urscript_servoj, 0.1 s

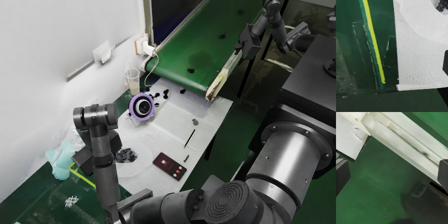R joints 145 -48 -104 -118 66 135 -2, 372 -422 275, 27 -1 -96, 64 -74 19, 65. L joints -123 -75 114 -114 -37 134 -40, 458 417 237, 2 -2 -100, -3 -100 1, 80. Camera 63 534 969, 41 -49 -77, -77 -63 -1
servoj([2.5220, -0.8305, -1.8067, -2.0536, 1.1569, 2.3506, -0.0288]) # right
rq_move(47) # right
servoj([-2.1525, -1.3104, 1.9959, -1.9951, -0.6418, 2.3312, -0.6945]) # left
rq_move(0) # left

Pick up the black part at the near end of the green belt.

servoj([2.6060, -0.8933, -1.9068, -1.9604, 1.1281, 2.3559, -0.1286]) # right
rq_move(75) # right
servoj([-2.1432, -1.3052, 1.9915, -2.0041, -0.6429, 2.3316, -0.6923]) # left
